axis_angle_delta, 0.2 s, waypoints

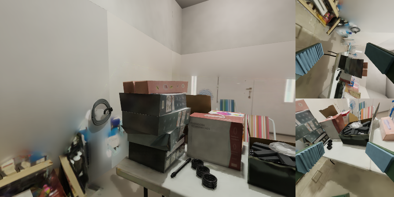R 344 -475 251, 93 -2 -37, -14 -94 -30, 86. L 336 477 264, 94 1 -35, 35 2 94, 86. Base. Head 0 6. Camera 114 -2 424, 99 1 -10, 1 -100 0

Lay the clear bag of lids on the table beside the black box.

right position: 0.0 0.0 0.0; rotation: -0.39 -0.92 -0.03 0.3
left position: 0.0 0.1 -0.1; rotation: 0.54 -0.76 -0.36 0.3
base: 1.9 0.1 2.3
